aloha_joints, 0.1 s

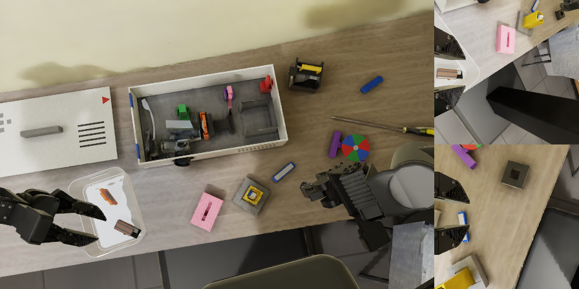R joints 68 -113 -31 -143 55 -19 53, 221 -195 95, 15 7 -99, -35 94 2, 32. L joints 100 83 76 -116 21 -23 -74, 203 289 191, -33 -56 -76, -86 50 0, 38. Camera 202 34 990, 16 -3 -99, -16 -99 0
[1.751, 1.448, 1.328, -2.027, 0.375, -0.398, -1.291, 0.35, 1.186, -1.966, -0.549, -2.488, 0.966, -0.332, 0.918, 0.30]

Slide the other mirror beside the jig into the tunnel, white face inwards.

[1.751, 1.448, 1.328, -2.027, 0.375, -0.398, -1.291, 0.36, 1.180, -1.979, -0.545, -2.412, 0.806, -0.316, 0.933, 0.30]
